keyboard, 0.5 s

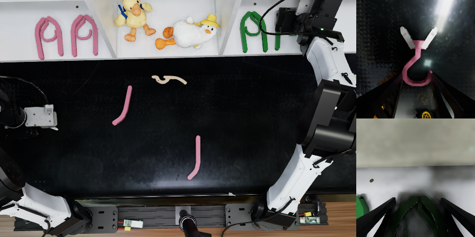R 344 782 516, -2 67 74, 100 1 2, 73. L -422 878 192, 1 100 -2, 17 -2 -99, 46. Camera 891, 1 97 24, 100 -1 0

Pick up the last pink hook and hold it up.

R> x1 L> d1 r22 q1 x46
